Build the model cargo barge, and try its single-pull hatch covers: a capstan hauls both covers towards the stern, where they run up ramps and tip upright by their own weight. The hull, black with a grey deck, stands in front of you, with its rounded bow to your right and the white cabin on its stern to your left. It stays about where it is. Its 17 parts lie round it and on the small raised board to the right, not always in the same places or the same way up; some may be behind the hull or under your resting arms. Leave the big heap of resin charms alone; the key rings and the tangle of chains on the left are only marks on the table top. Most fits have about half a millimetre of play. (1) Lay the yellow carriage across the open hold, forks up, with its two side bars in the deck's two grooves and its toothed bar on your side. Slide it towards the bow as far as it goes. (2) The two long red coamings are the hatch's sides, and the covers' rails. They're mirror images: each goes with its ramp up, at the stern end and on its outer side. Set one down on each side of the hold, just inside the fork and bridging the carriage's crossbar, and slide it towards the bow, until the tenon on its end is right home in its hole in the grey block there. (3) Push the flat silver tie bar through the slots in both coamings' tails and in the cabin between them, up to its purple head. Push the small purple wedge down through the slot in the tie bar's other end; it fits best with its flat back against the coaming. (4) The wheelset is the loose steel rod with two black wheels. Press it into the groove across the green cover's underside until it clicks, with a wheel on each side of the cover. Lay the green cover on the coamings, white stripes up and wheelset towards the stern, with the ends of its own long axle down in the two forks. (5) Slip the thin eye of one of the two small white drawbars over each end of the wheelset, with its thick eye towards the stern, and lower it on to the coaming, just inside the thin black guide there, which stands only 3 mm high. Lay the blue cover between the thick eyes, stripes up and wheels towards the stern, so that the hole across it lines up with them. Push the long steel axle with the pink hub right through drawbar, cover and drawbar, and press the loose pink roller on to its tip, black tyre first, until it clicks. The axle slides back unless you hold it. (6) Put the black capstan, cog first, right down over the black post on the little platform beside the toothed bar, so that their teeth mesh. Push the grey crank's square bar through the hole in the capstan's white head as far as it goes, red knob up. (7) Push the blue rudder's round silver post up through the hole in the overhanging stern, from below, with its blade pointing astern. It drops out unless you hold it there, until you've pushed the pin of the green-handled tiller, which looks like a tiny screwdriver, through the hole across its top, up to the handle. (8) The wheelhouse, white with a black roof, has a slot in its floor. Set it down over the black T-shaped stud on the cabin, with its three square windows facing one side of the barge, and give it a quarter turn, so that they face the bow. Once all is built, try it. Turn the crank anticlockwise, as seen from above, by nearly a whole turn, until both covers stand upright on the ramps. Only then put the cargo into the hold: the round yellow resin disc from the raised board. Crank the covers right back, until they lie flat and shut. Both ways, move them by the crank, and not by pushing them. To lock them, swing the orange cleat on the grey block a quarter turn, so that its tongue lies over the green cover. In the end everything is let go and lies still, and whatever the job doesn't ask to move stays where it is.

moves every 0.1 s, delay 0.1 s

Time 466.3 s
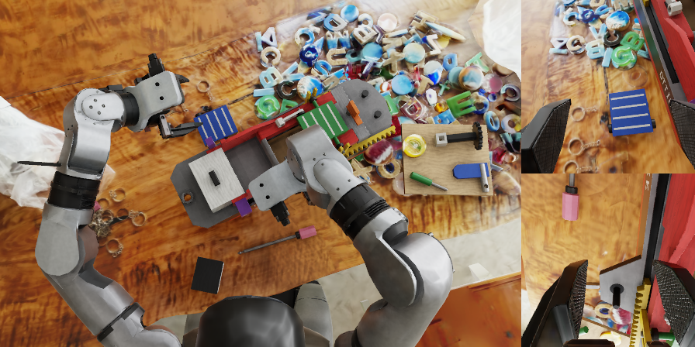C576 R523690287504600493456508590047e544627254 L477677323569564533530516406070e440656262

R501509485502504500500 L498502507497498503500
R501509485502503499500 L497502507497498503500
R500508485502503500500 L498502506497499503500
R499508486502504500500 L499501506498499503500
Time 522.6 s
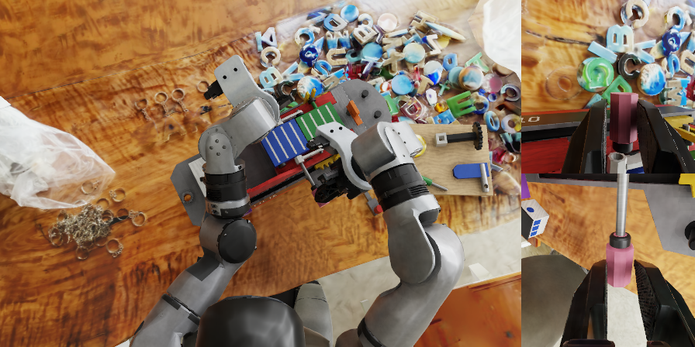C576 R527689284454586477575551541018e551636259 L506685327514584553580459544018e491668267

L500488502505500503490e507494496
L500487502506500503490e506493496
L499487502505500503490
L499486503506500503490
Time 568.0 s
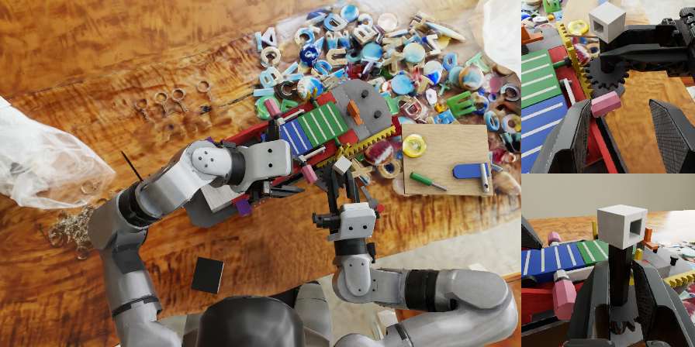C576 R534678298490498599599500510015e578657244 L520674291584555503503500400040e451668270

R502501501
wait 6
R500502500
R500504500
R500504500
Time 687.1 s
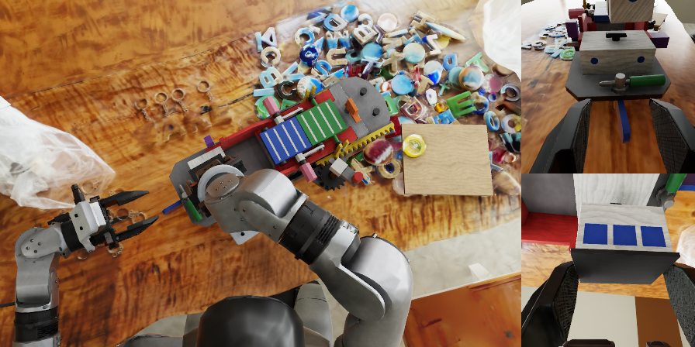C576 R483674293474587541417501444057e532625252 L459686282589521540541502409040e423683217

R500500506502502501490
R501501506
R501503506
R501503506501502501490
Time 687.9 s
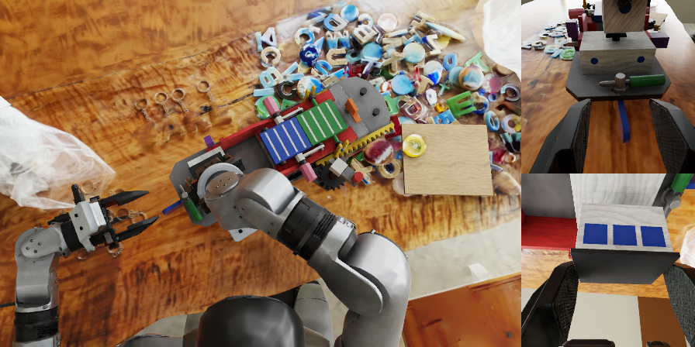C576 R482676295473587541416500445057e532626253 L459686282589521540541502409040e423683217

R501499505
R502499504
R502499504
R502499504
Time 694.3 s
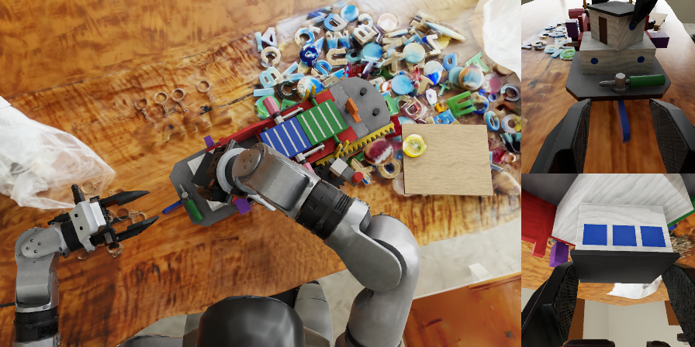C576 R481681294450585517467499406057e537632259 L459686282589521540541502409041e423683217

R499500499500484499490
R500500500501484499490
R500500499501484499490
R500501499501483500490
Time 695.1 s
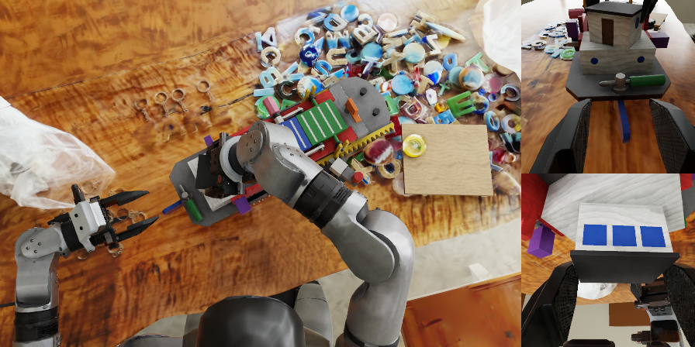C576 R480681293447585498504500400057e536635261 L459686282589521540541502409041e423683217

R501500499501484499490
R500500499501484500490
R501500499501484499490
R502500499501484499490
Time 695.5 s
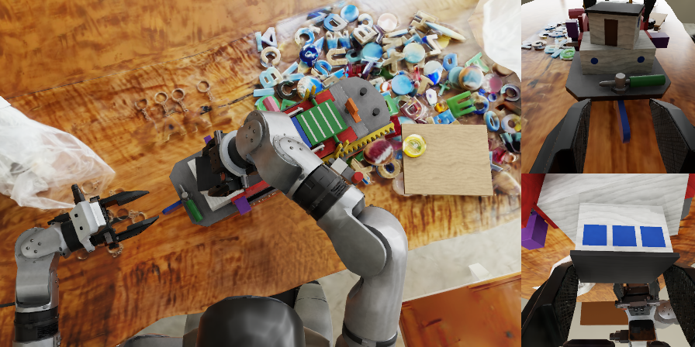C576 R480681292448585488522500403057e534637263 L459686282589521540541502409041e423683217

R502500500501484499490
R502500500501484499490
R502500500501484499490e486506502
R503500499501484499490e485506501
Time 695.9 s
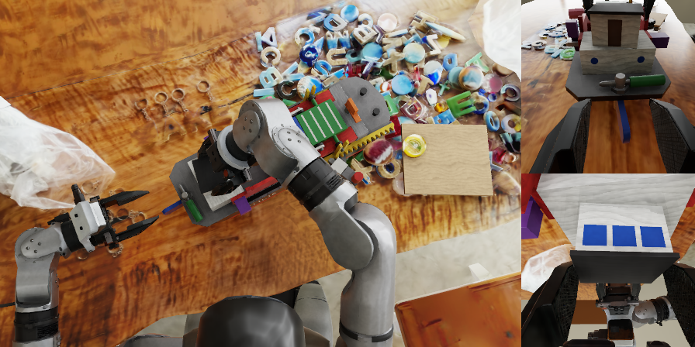C576 R480681291451585478541500409057e531640264 L459686282589521540541502409041e423683217

R503500500501484499490
R503500500501490499490
R502500501501495499490
R503501500
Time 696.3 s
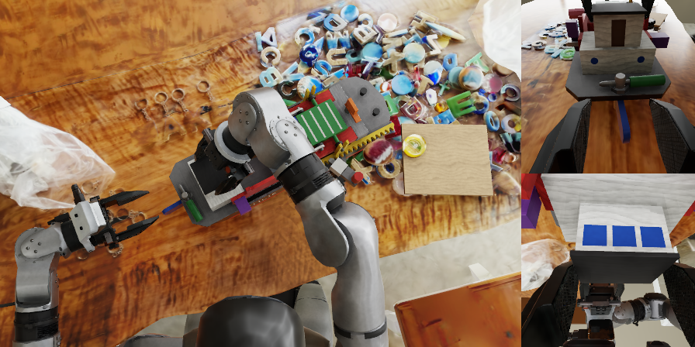C576 R480681291454584472553501415057e527643265 L459686282589521540541502409041e423683217

R502500501
R502500501
R502500501
R502501501
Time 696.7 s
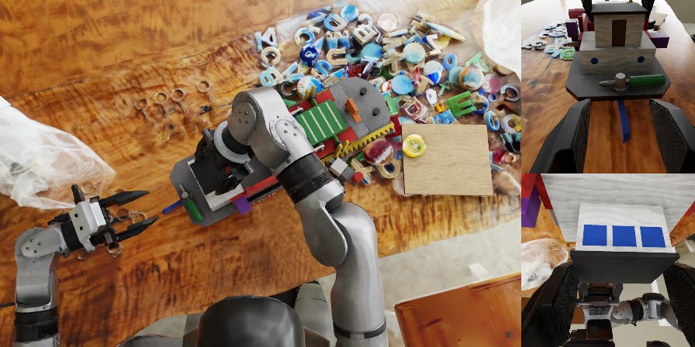C576 R480681291454584472553500415057e527643265 L459686282589521540541502409041e423683217

R502500501
R502500501
R502500501
R502500501
R502500501
R502500501
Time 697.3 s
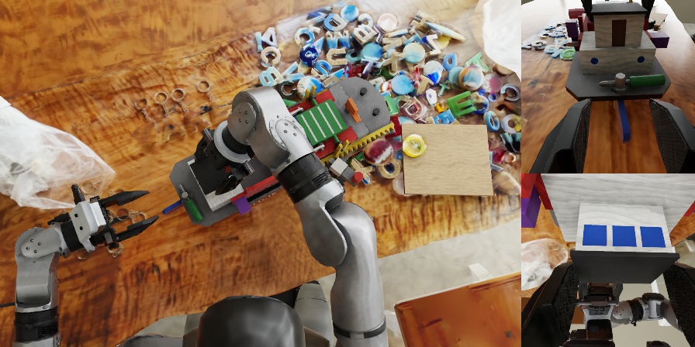C576 R480681291454584472553500415057e527643265 L459686282589521540541502409041e423683217

R504500501
R505500502
R505500502
R504501501
R503501502
R504500502
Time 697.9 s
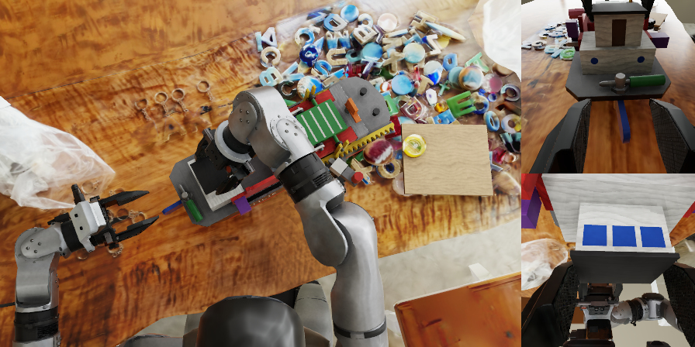C576 R481681291454584472553501415057e527643265 L459686282589521540541502409041e423683217

R503500501
R503500502
R503501502
R503500502
R503500502
R504500501
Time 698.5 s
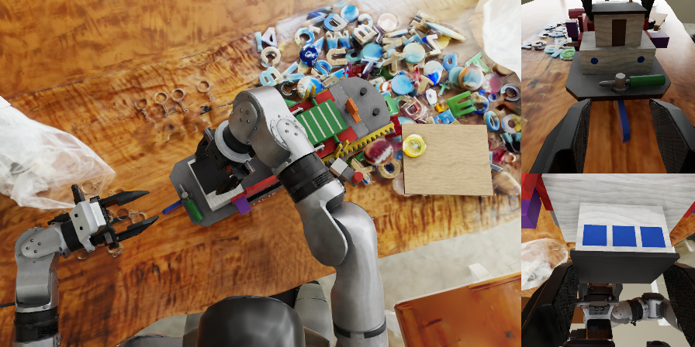C576 R481681291454584471554500416057e527643265 L459686282589521540541502409041e423683217

R503500502
R504501501
R503501502
R504500501
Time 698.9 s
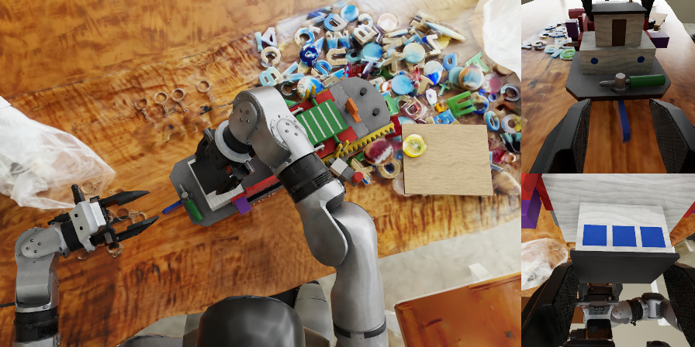C576 R481681291454584472553501416057e527643265 L459686282589521540541502409041e423683217

R505500502
R505500502
R505500503
R505500503
R505500503
R505500503
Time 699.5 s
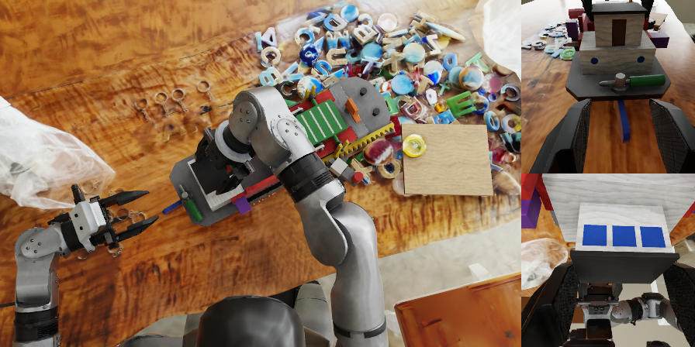C576 R481681291454584471554501416057e527643265 L459686282589521540541502409041e423683217

R505500503
R505500503
R505500503
R505500503
R505500503
R505500503
R504500503
R505500503
R505500503
R503500502502502498490
R502501501502503497490
R502501500501502496490
R503500501500501497490
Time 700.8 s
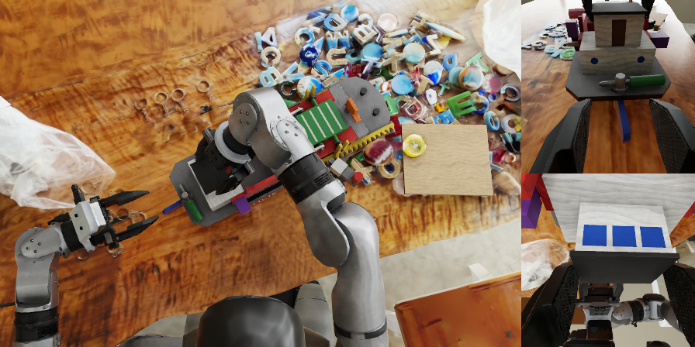C576 R481681291454585473552501415056e528642265 L459686282589521540541502409041e423683217

R502500501
R502500501
R502500501
R502500501
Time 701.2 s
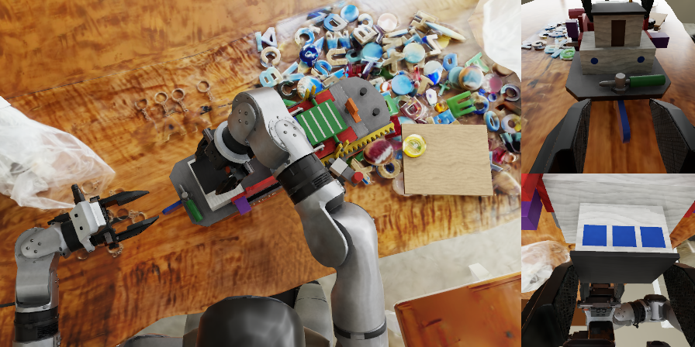C576 R481681291455585473552500415056e527642265 L459686282589521540541502409041e423683217

R502500501
R502500501
R502500501
R502500501
R502500501
R502500501
R502500501
R502500501
R502500501501501499521
R502500501501500499521
R501500499500500499518
R499497500
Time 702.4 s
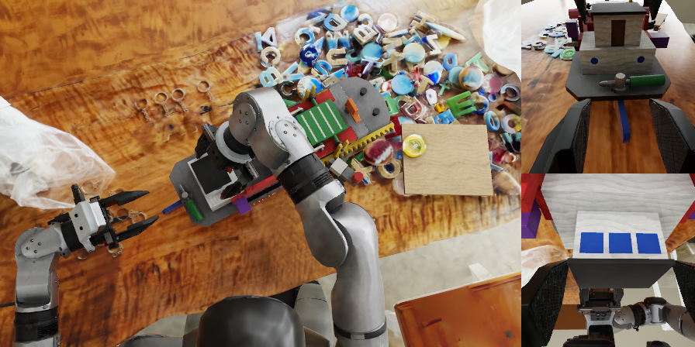C576 R482682291457586473552499414076e527642265 L459686282589521540541502409041e423683217

R499497500
R499497500
R499498499
R498497499
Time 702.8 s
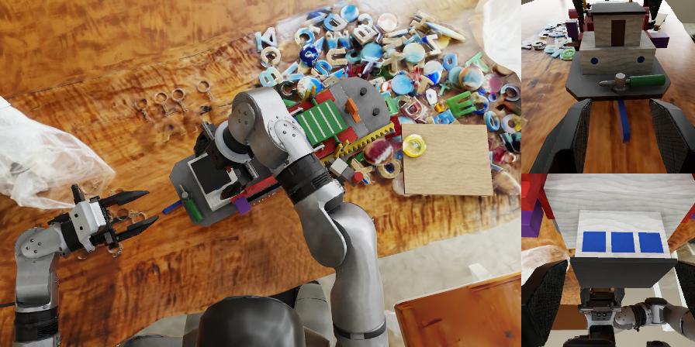C576 R481682291457586473552499414076e527642265 L459686282589521540541502409041e423683217

R497496498
R493492496
R489490494500499502500
R488486493500500505500
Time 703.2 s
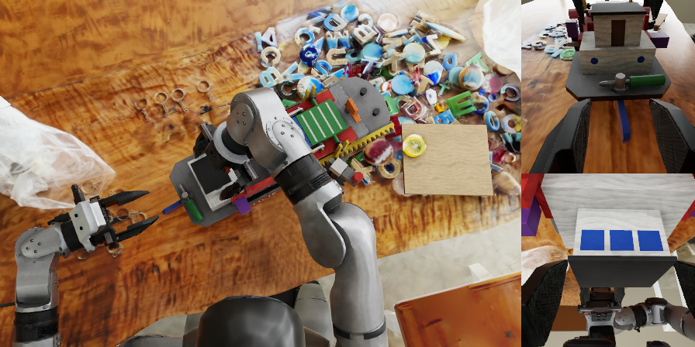C576 R480681291458587474551499414076e527642264 L459686282589521540541502409041e423683217

R489482492500502507500
R491482492500502507500
R494483492499503509500
R497482494499504512500
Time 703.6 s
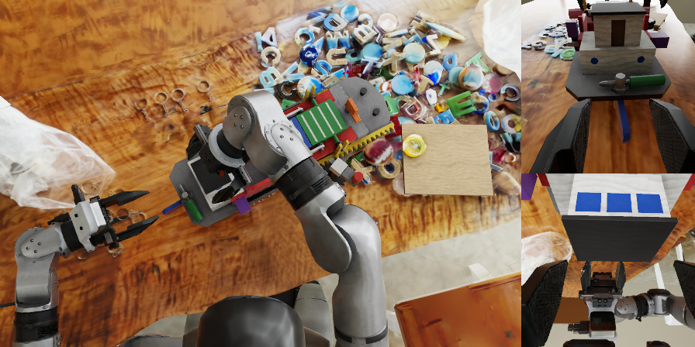C576 R478676289451584475548503413076e530638263 L459686282589521540541502409041e423683217

R499479494499506514500
R499481492499506515500
R500481492498507516500
R500483492498505514500
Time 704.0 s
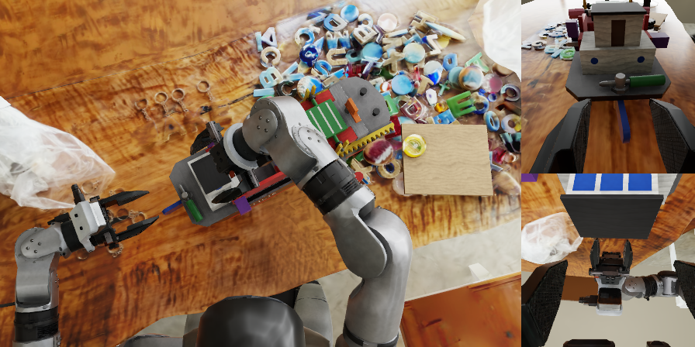C576 R480671289436574481538509408076e538635261 L459686282589521540541502409041e423683217

R499482492497506515467
R500481492497507516467
R500483493497506514480
R500485492495506514500
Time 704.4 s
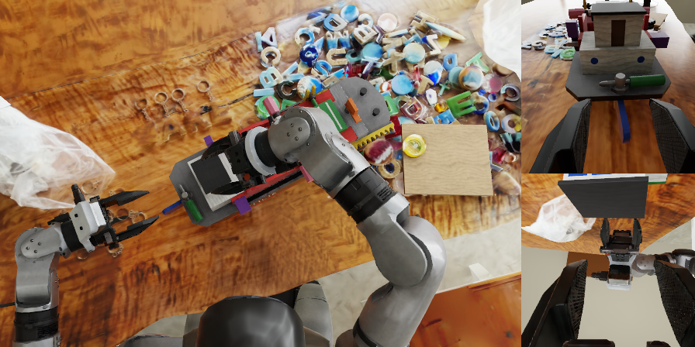C576 R482666289424563487526511404044e548634259 L459686282589521540541502409041e423683217

R501484493494508516500
R500486493495506513500
R499486491494506512500
R501485493493509514500
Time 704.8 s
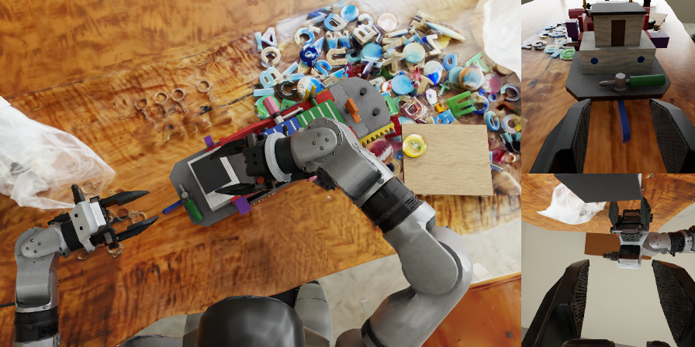C576 R484663288415552492515509401044e555635256 L459686282589521540541502409041e423683217

R505484493490512516500
R505486492488511516500
R505485493487512515500
R505486493486512514500
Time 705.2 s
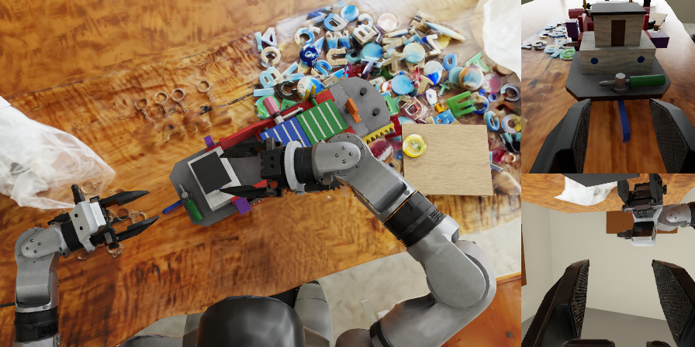C576 R488659289407536503496497400044e562636252 L459686282589521540541502409041e423683217

R505487494486512512500
R506489494485512511500
R506490495484512510500
R507490495484512510500
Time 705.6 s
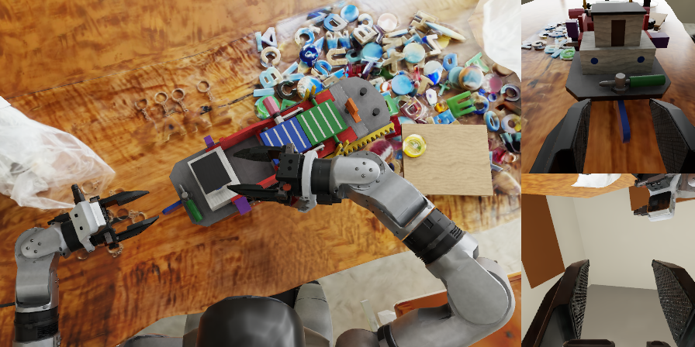C576 R492656289405526516478479405044e568638247 L459686282589521540541502409041e423683217

R506491494484512509500
R507493495483512508500
R507494495482512507500
R507495495482512506500
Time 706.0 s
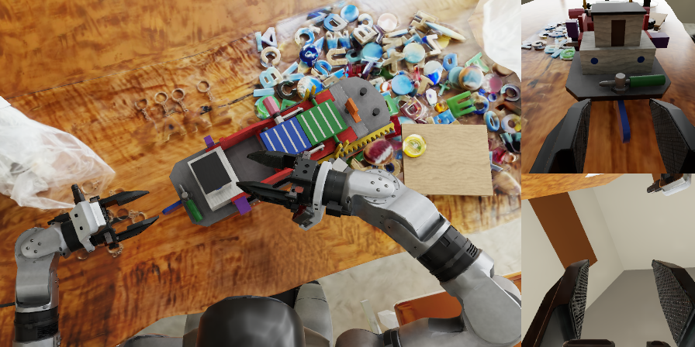C576 R497654290406522528465459416044e572639242 L459686282589521540541502409041e423683217

R503496495488507504500
R502498495488506503500
R503498496488507503500
R503497495488507503500
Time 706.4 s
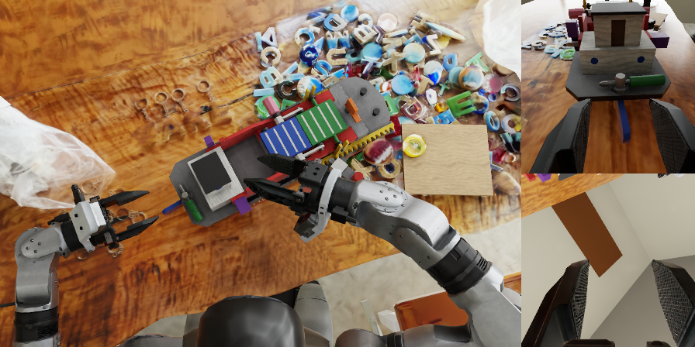C576 R500654290410523536457446428044e573639239 L459686282589521540541502409041e423683217

R503497496489506503500
R503498496489505502500
R504497496490506503500
R502497496491505502500
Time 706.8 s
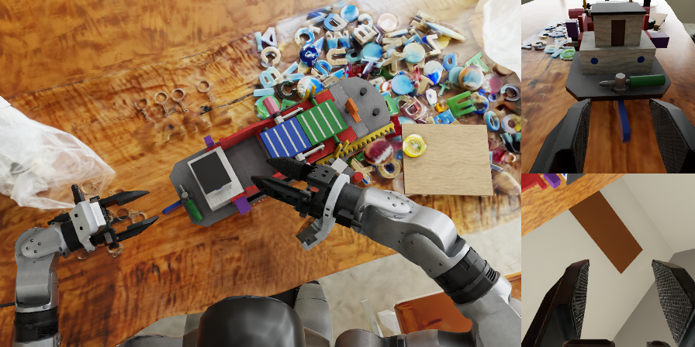C576 R503654290413526541452437439044e575640236 L459686282589521540541502409041e423683217

R501498496492504502500
R500499496492503501500
R501498497492504502500
R501497496493503502500
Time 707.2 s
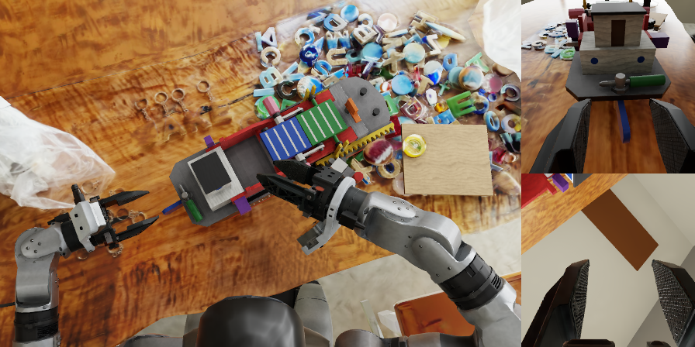C576 R504654290416529545449431449044e575640235 L459686282589521540541502409041e423683217

R501497497493504502500
R500498496494502501500
R500498496494502501500
R501498496494503501500
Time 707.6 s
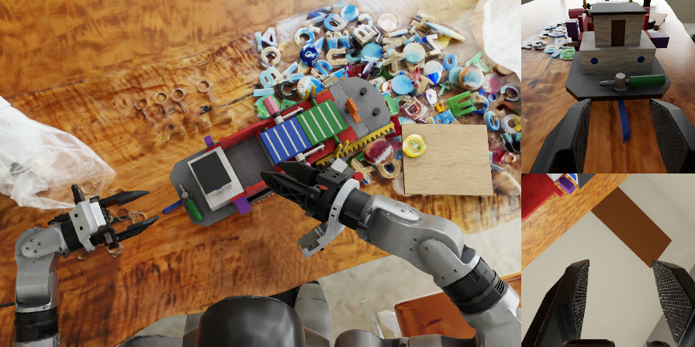C576 R506654290418532547447427457044e576641234 L459686282589521540541502409041e423683217

R502497498494504502500
R501498498494504502500
R501498497493504502500
R500498497494503502500
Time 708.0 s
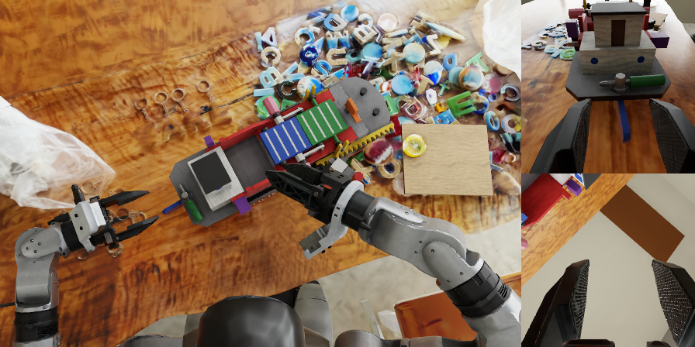C576 R508654290421535550445424466044e576641233 L459686282589521540541502409041e423683217

R499497497496501501500
R497498497
R497497498
R496497498
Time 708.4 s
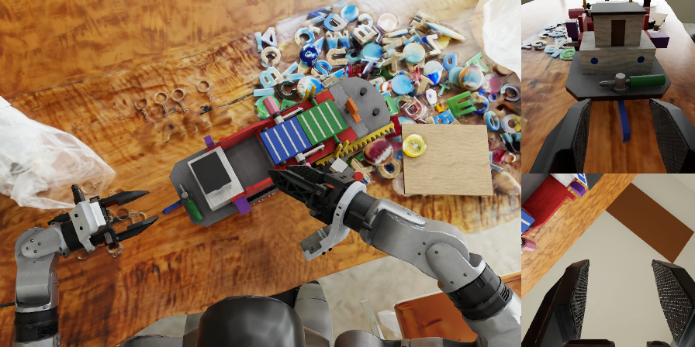C576 R508654290422537550444423469044e576641233 L459686282589521540541502409041e423683217

R496497497
R496497497
R496497497
R496497497
R496497497
R496497497
R496497497
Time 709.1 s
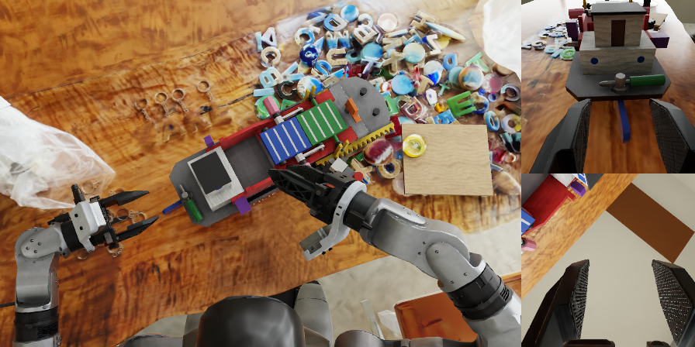C576 R508654290422537550444423470044e576641233 L459686282589521540541502409041e423683217

R497498498
R497498498
R498499499
hold
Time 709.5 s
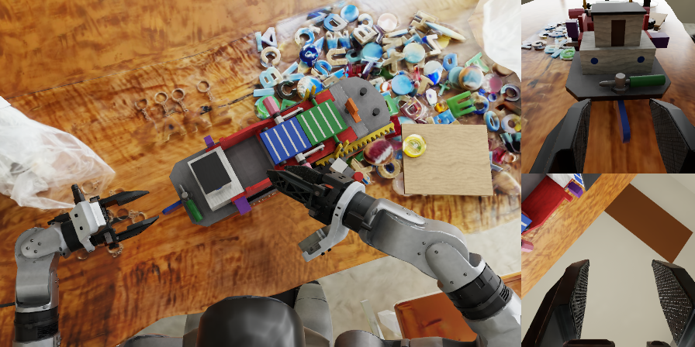C576 R508654289421536549445422469044e576641232 L459686282589521540541502409041e423683217

R504500500494505501500
R510500500488510501500
R513500500484514502500
R514502500482515502500
R514504501481516502500
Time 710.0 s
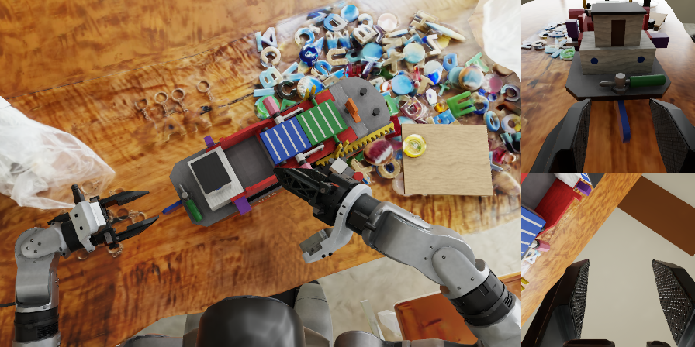C576 R512653290428543554443419489044e577641231 L459686282589521540541502409041e423683217

R515504501481516502500
R515504501481516502500
R516504501481516502500
R516504501482516502500
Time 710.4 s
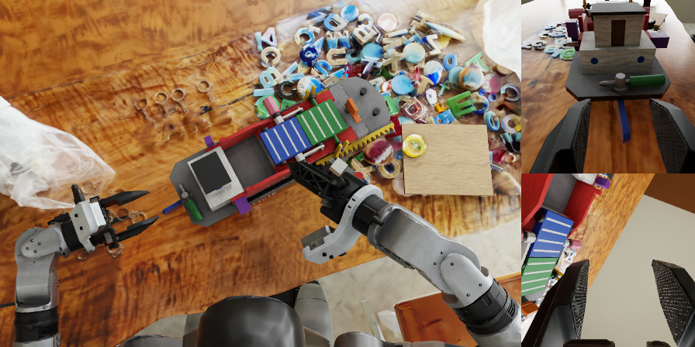C576 R517654290437554556445418517044e577641230 L459686282589521540541502409041e423683217

R516503501483517502500
R516502501483517503500
R515503501483517503500
R515503501484517504500
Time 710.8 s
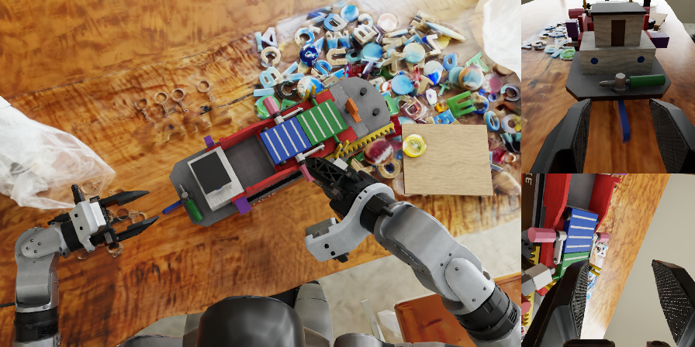C576 R522656290446564555453423544044e576640230 L459686282589521540541502409041e423683217

R515502501484517504500
R516501501485518505500
R515501501485518506500
R515502501485518507500e499500505
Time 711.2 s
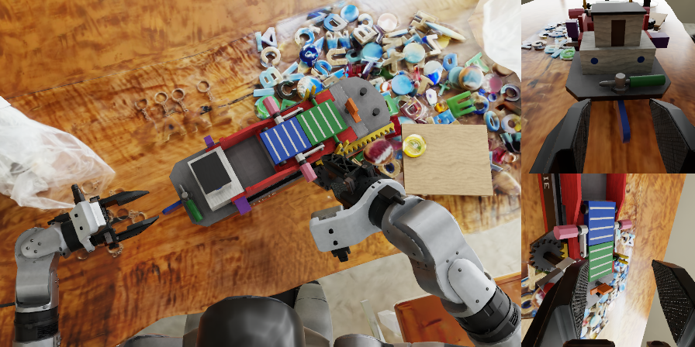C576 R527656289454571553469431565044e576639230 L459686282589521540541502409041e423683217

R515502501485517507500e499501506
R514500501486516508500
R513497500488515508500
R514500500486516510500
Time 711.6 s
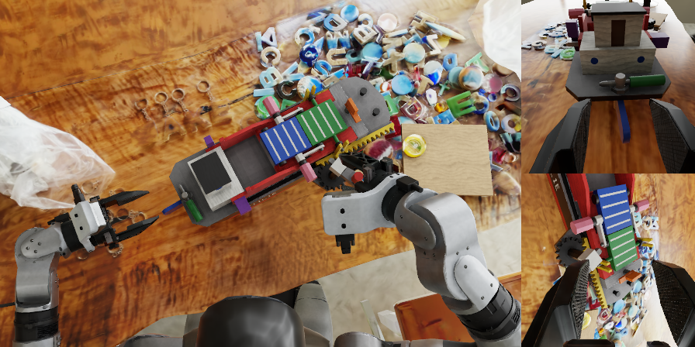C576 R532658289457576548489443581044e575639231 L459686282589521540541502409041e423683217

R514502500486516510500
R514502501486515512500
R513503501486515512500
R513504500486514513500
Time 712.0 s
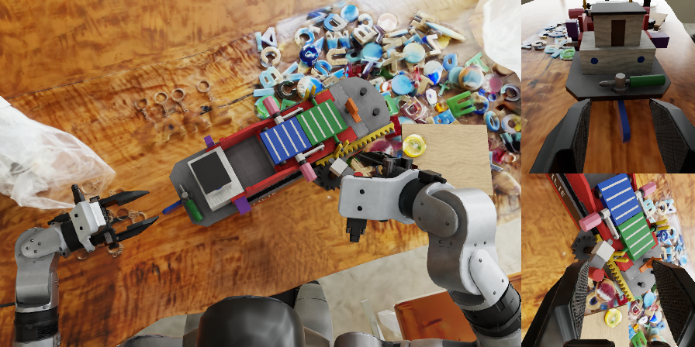C576 R536658289454577543511457589044e575639231 L459686282589521540541502409041e423683217

R514505500485514514500
R509504500490509509500
R509504501491508510500
R509504500491507511500
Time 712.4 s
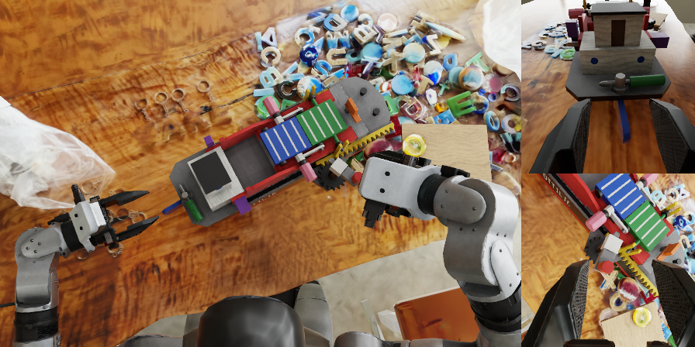C576 R539659288448576539527471592044e576639231 L459686282589521540541502409041e423683217

R508504500492507510500
R507504500493506509500
R507505500493505509500
R508505501493505510500
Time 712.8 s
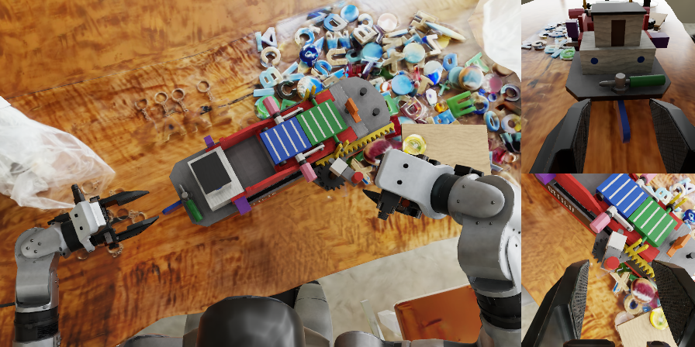C576 R542660288441572536537484592044e576641231 L459686282589521540541502409041e423683217

R506503501494504508500
R503504501496503506500
R502505501497502505500
R501506501497501504500
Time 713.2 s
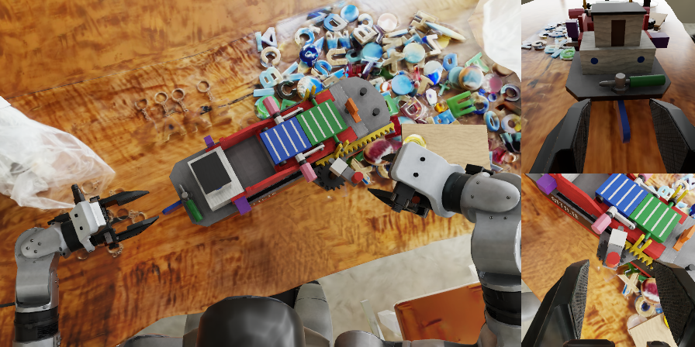C576 R543661288436569534541493591044e577642231 L459686282589521540541502409041e423683217

R501506501498501503500
R501506501498502503500
R501506501498502503500
R500506501
